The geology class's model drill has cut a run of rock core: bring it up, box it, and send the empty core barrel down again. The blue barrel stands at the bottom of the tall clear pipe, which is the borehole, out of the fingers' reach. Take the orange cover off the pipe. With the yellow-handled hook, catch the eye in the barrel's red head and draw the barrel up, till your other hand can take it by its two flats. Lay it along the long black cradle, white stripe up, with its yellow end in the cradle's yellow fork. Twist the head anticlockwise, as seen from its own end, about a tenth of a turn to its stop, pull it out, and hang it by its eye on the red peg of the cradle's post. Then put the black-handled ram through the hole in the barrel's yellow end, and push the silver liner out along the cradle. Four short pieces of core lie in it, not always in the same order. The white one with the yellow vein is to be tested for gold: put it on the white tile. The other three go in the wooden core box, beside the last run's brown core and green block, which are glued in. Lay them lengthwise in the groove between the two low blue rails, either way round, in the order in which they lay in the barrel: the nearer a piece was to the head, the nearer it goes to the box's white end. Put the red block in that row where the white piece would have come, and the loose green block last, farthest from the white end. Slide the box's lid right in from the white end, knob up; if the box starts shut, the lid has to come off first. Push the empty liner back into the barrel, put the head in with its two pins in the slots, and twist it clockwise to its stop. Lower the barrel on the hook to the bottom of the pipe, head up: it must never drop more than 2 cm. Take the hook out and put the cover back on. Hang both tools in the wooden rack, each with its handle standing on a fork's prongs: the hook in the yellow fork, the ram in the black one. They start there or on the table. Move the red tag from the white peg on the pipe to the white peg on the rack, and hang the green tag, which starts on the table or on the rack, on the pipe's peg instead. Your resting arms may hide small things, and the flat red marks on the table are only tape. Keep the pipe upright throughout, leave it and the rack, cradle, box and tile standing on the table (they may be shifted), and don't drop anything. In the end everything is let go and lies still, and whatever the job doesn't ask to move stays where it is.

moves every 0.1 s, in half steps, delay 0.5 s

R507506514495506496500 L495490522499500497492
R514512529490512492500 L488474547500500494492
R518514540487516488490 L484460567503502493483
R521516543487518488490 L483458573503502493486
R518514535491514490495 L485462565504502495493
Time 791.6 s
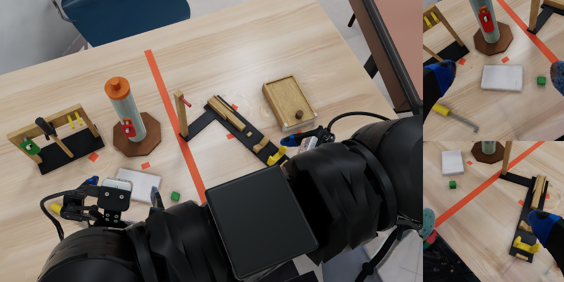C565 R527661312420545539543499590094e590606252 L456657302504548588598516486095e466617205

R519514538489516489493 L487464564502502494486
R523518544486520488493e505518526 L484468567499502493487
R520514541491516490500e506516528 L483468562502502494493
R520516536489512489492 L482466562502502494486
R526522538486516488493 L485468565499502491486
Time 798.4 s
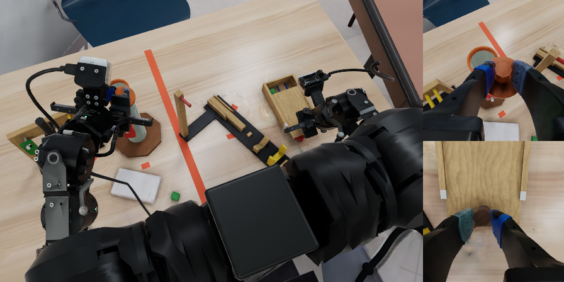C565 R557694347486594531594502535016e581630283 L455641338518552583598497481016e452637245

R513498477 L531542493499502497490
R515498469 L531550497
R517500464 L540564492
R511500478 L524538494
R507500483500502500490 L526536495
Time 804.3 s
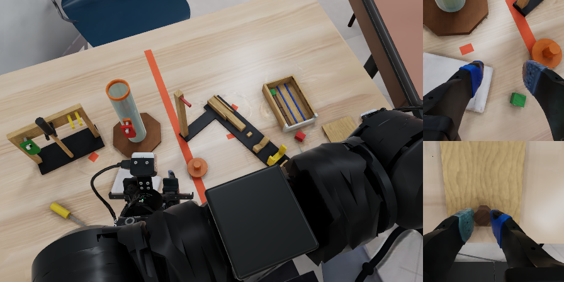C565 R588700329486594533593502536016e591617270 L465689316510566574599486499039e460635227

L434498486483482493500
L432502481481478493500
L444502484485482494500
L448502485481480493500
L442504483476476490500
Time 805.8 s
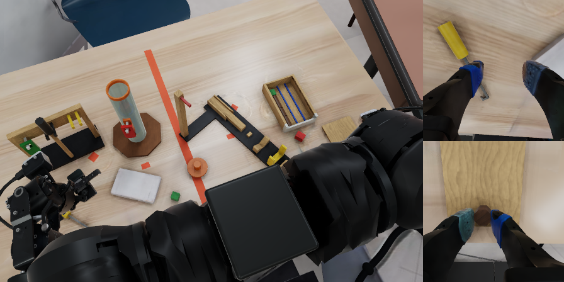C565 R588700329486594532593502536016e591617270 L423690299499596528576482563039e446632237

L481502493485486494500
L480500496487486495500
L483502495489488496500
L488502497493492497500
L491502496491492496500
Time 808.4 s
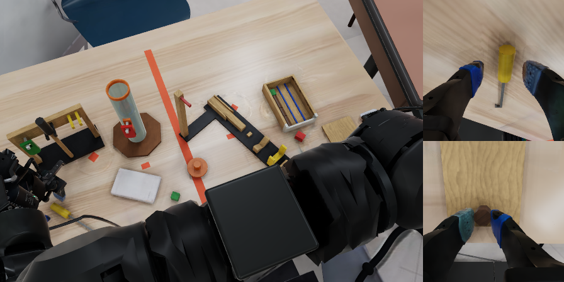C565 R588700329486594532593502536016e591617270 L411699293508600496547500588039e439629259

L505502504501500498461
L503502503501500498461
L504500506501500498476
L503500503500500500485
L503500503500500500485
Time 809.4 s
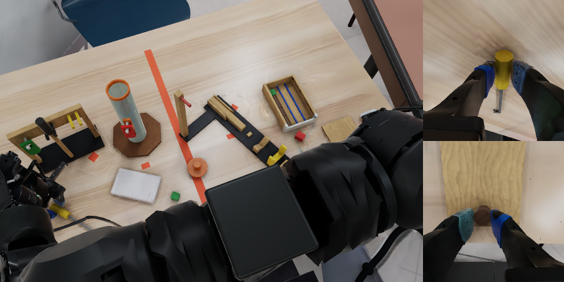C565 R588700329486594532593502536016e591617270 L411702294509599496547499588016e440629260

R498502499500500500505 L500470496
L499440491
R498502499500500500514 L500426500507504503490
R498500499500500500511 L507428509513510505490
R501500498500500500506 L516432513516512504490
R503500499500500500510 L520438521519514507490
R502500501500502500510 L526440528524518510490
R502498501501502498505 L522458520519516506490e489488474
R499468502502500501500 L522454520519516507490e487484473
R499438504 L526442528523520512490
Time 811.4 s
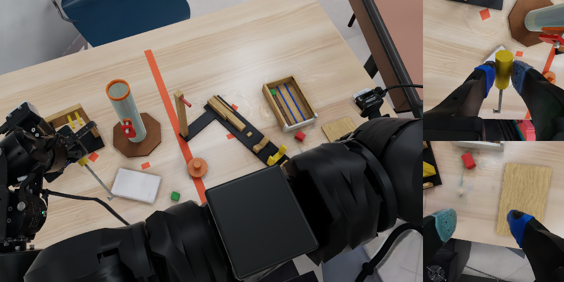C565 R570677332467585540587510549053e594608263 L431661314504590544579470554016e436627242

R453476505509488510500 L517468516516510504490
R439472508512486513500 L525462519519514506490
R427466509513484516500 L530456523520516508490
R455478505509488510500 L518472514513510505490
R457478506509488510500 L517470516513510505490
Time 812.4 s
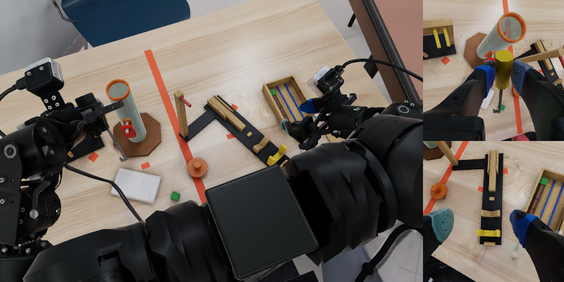C565 R538660336437564544569518570057e593612266 L444641328510571570592466521016e437628245

R457478504509490510500 L516472515513508505490
R457480504507490509500 L510478513513508505490
R442476505509486515500 L508474516519514507490
R432468507515484517500 L510470519520514508490
R431472507513486516500 L500482515519514507490
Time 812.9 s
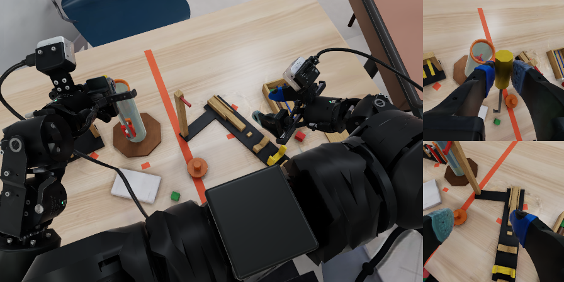C565 R522652339424550541556519581057e591618272 L451630335517559579595469503016e437629249

R428472508512484518500 L495488513519514506490
R430474508512484518500 L489498511517512505490
R432480509513484516500 L487500510519512507490
R428484508515484517500 L485500509519514507490
R432488507513486516500 L482500508516512509490
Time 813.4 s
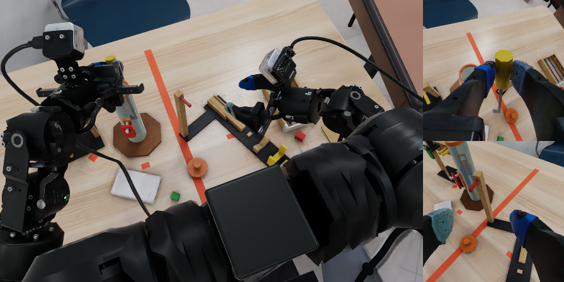C565 R507646340414536536544516588057e586625279 L456623340525546585596475486016e438629251

R435494506510486517500e462512545 L480502507516510509490
R441500507509486515500e468506547 L482502508514510508490
R450506506510488508500 L480506507510508506490
R459502505507492509500 L481504505510506506490
R473502502504494506500 L486502503507502505490
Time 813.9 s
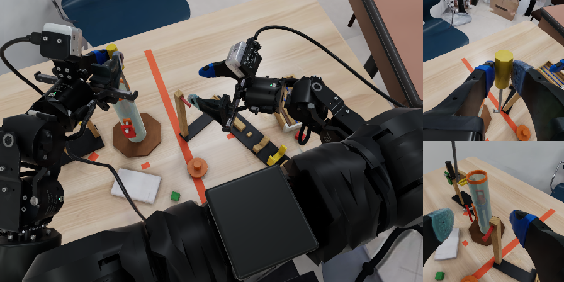C565 R489640342405519527529510595057e575633287 L456620344536531588593483468016e439630249

R480504503503494503500e495492528 L488502504505502504490
R480502503503494503500e498490532 L490500503505504504490
R483504506504496501500 L488500502504502506490
R485502505503498503500 L490498503504502506490
R484502502503498503500 L490498503505502504490
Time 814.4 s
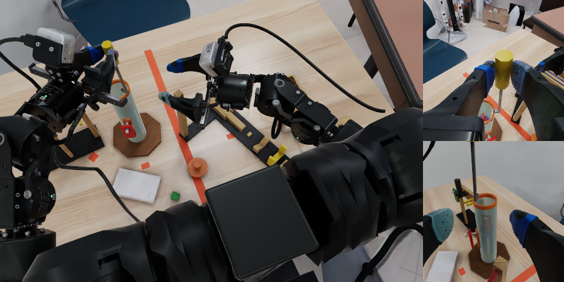C565 R476640344402506518518505598057e566636295 L454619346544521588590491457016e439629248

R485502500503496503500e495492522 L492498503
R485500500503496503500e497490525 L492498503503502503490e484486498
R491504505 L492498503e480482496
R499504504 L491504501
L494502500
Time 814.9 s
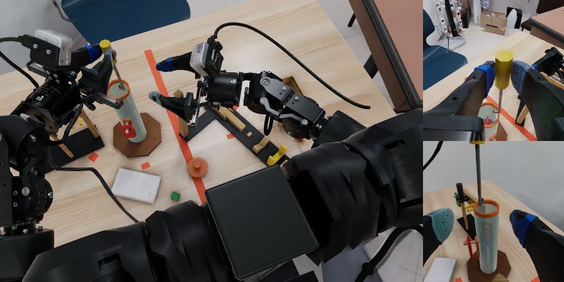C565 R472640345401502514514503599057e564635300 L454619347546518587589494454016e438629248

L494502500
L496500499
L494500498
L496500499
hold
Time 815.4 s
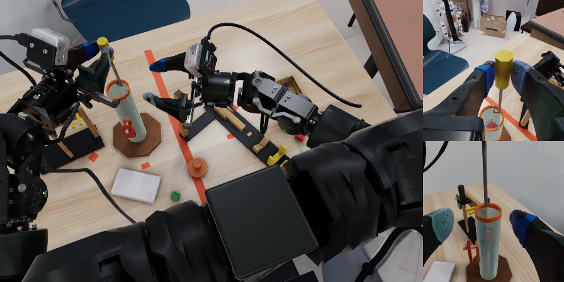C565 R469641344401500512512502599057e562634303 L453618348547516587588496453016e436628248

hold
hold
L502510501500496500490
L504518500499492502490
L508530497
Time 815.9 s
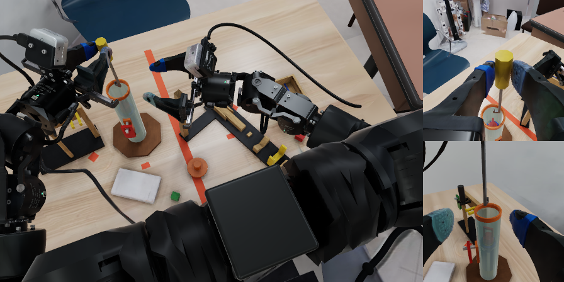C565 R469641344401500512512502599057e562634303 L452619348547516587588497453016e436627248

L510534497501498498490
L510540497
L510542496e503502488
L508536497e497498490
L501534498
L498526499
L503522499
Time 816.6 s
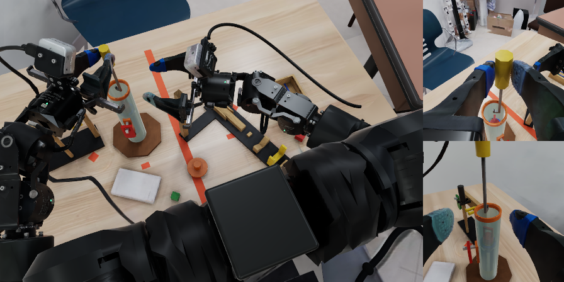C565 R469641344401500512512502599057e562634303 L452623347542517589590499457016e438629246

L503516499
L504510500
L504508500e491492496
L504510500e490490498
L500512500
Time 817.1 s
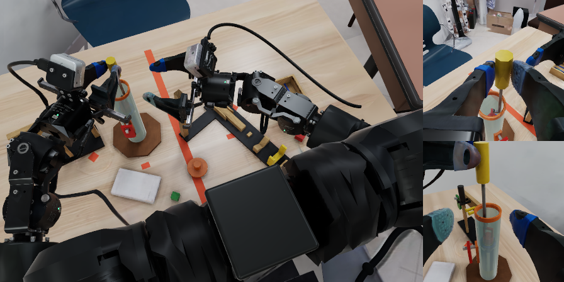C565 R469641344401500512512502599057e562634303 L453630347542517589590498457016e439629245

L500508500
L500514500
L501522498
L503524499
L504522500
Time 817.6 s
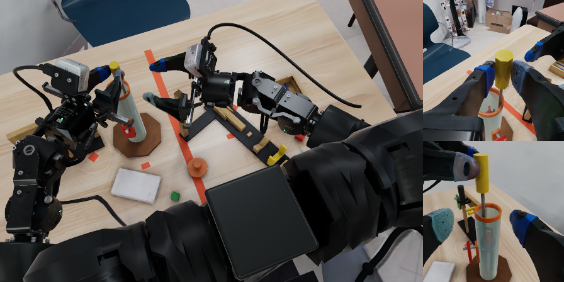C565 R469641344401500512512502599057e562634303 L454633347543517589590497457016e438628244

L499510502e492494503
L494500504e488488504
L487496506
L486498507
L491502505
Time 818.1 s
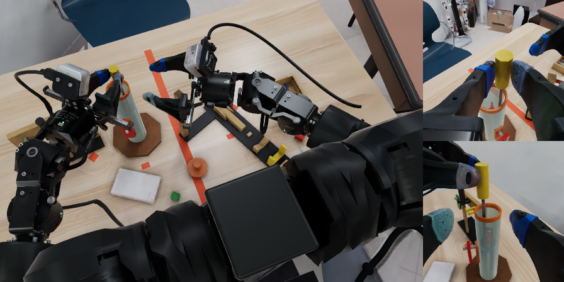C565 R469641344401500512512502599057e562634303 L453636347542517589590498457016e438628244

L492500503
L492500503
L495500502
Le491490501
Le491492501
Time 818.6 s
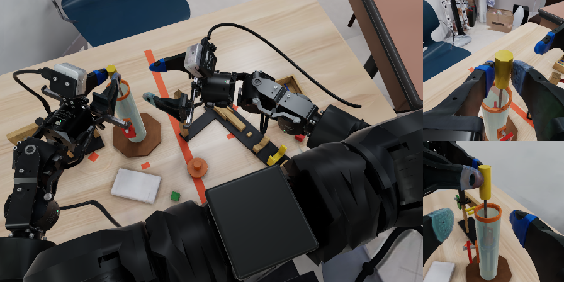C565 R469641344401500512512502599057e562634303 L451637348543517589590498457016e437627245

hold
hold
hold
L500500500500498500490
L500498500500496500490
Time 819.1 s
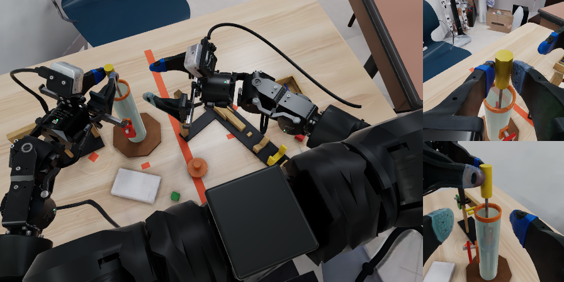C565 R469641344401500512512502599057e562634303 L450637348543517589590497457016e436627246

L498496499500494500490
L498492499500494500490
L501490498
L503484497
L503484497
L501488498
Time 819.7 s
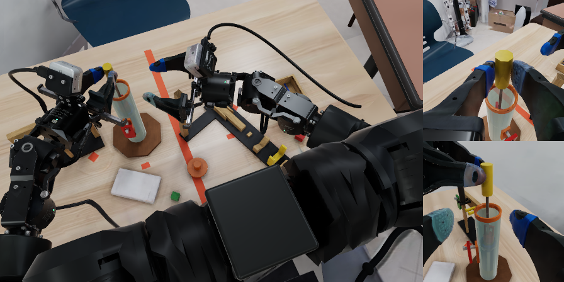C565 R469641344401500512512502599057e562634303 L450636349542517589591498458016e435626246

L499492497
L498492499
L499492502
L499494502
L500494500
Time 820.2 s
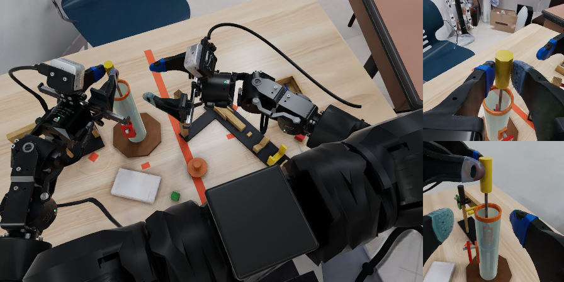C565 R469641344401500512512502599057e562634303 L451634348540518590592497460016e435626245

L500494500
L500494500
L497494501
L500494500
L500496500
hold
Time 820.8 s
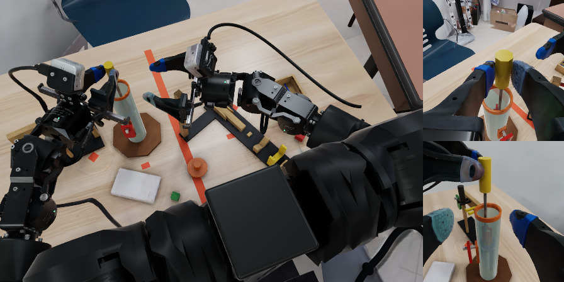C565 R469641344401500512512502599057e562634303 L451634348540518590592497460016e435626245

hold
hold
R487500506 L499482502
R477502510 L499468504
R481500505 L500446504
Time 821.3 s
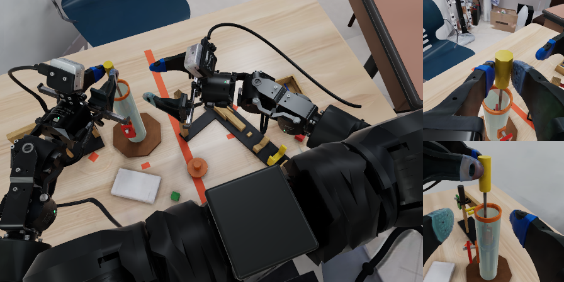C565 R469641344401500512512502599057e562634303 L451634348540518590592497460016e435626245

R493502501 L501434503
L502424501
Re507490514 L502420501
Re508490516 L502446501
L502446501
L501444498
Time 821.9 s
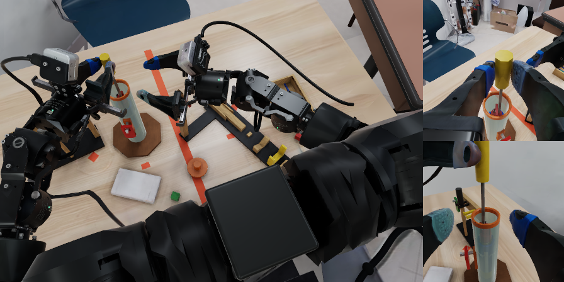C565 R466640346401500512512502599057e560634304 L450627348539519590592496461016e433624245

L500444500
L499454502
L500462500
L500456500
Re506492511 L498464499
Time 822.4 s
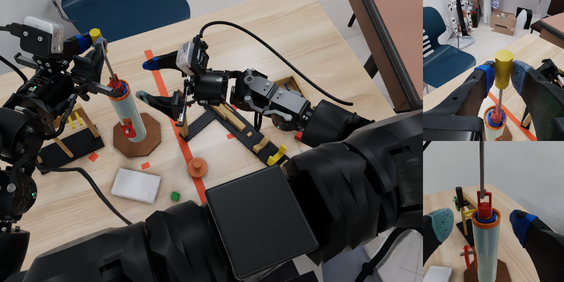C565 R466641345401500512512501599057e560633306 L451613348539519590592496461016e430620248

Re506490511 L497478501
L497482501e503504514
L497482501e503506514
L501478503
L502480501
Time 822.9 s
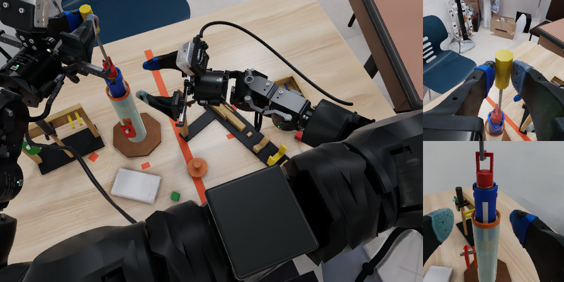C565 R466641346401500512512502599057e561633306 L451602348540518590592496460016e428618251

L502482501
L502482501
L499488502
L501494503
L499498502
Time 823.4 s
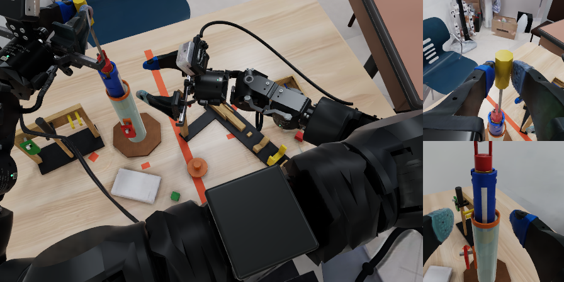C565 R466641345401500512512501599057e561632308 L450598348539518590592497461016e428617253

hold
hold
R487500499499498502500
R476502501497494501500
R463500500497492501500
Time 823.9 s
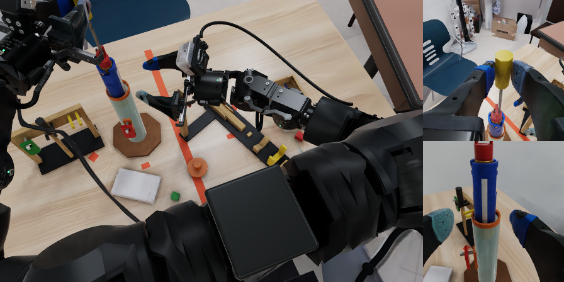C565 R466641345401500512512502599057e561632308 L450595348539518590592497461016e427617254

R461500500498494499500
R466500499498494499500
R475500498
R480502501
R481502499
R482502497e488492514
R482500497e490490515
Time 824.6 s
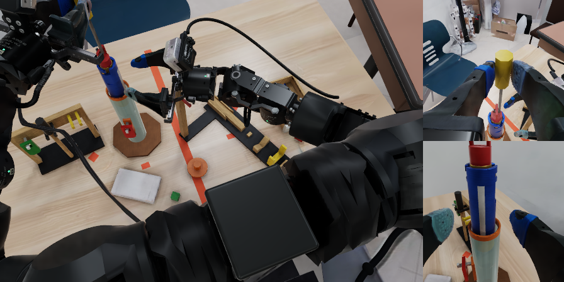C565 R459641347400499509509503600057e555632310 L451595348539518590592497461016e428617255

R484500498
R487500501
R490498498
R494498498
R497498497499498502460
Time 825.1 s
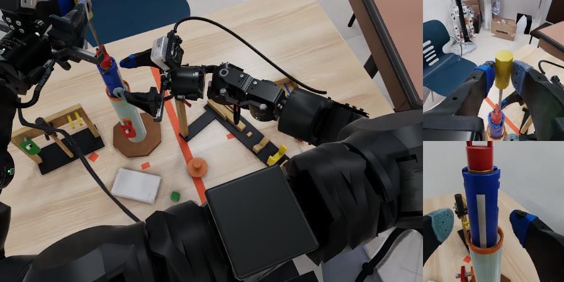C565 R455641347400500507507504600057e551631312 L451595348539518590592497461016e428617255

R497498497499498502460
R497500497500500500460
R497500497500500500468
R497500497500500500468
R499500497500500500468
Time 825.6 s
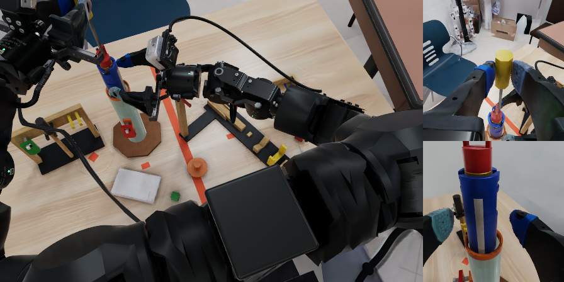C565 R453641347400500507507503600050e549630313 L451595348539518590592497461016e428617255

hold
hold
hold
hold
L500506500
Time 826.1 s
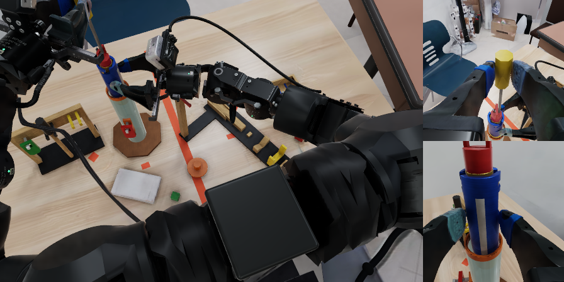C565 R453641347400500507507503600033e549630313 L451595348539518590592497461016e428617254

L500512500
L500516500
L501520498
L501522498
R500496500 L500520500
R499494502 L500516500e508512501
R499494502 L501514498e508510501
R499494502 L501514498
R499496502 L500514500
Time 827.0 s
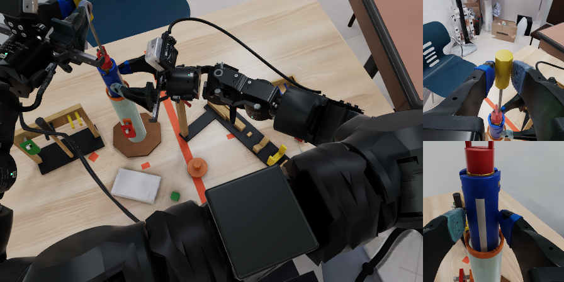C565 R453642347400502507507503600033e549631313 L450596348539516591592498461016e428617254

R499496502 L502512501
R499496502 L503512499
L500510500
L500508500
L500504500
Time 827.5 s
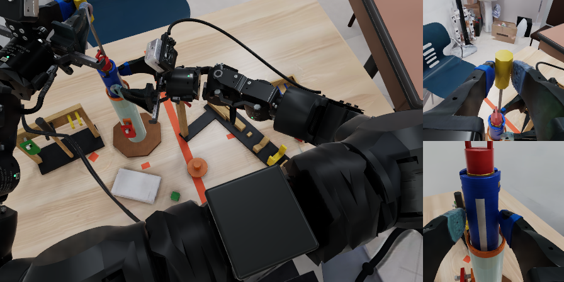C565 R453643347400502507507503600033e549631313 L450597348539515591592498461016e429619253

hold
hold
hold
L506500496
L511498494
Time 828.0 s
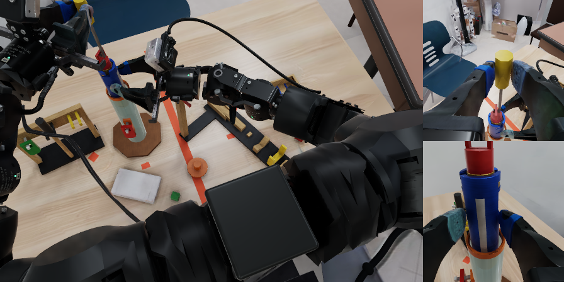C565 R453642347400501507507503600033e549630313 L450598348539516591592498461016e429619253

L517498490
L517496490
L516498492
L514498493
L514498493
L514498493
L511498494
L506500496
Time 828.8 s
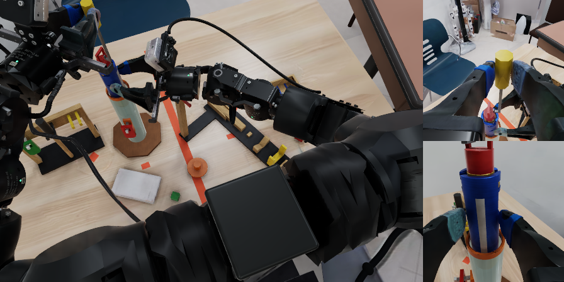C565 R453642347400501507507503600033e549630313 L453598346539517590592497461016e429619253

hold
hold
hold
hold
hold
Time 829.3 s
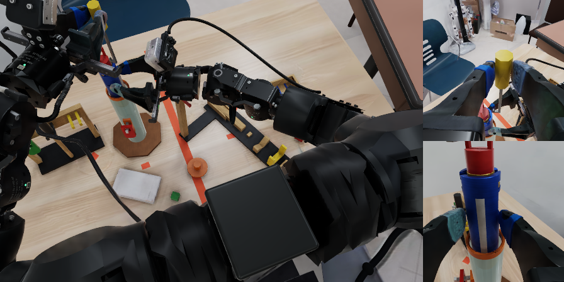C565 R453642347400501507507503600033e549630313 L456598345539517590592497461016e429619252

hold
R503488503 L489496474
R506476507 L478492448500496500490
R506468507 L465518458501486503490
R507470505 L461548478499478502490
R504472500 L458566485496476499490
R504482501 L474538490499486497490e523518470
R504478501 L481542493499488497490e527522476
R504472501 L476552495503484499490
